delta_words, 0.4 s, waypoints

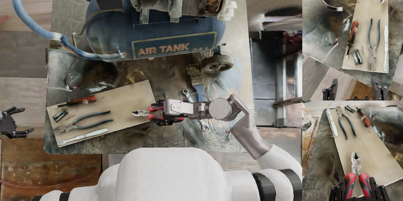R 14 1043 142, -82 57 2, 3 0 100, 53. L -421 977 109, 63 71 33, 47 -1 -88, 70. Camera 1100, 0 98 18, 100 0 0

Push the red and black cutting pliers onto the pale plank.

R left 38 up 2 near 4 ccw 10 close 41 L right 0 open 1
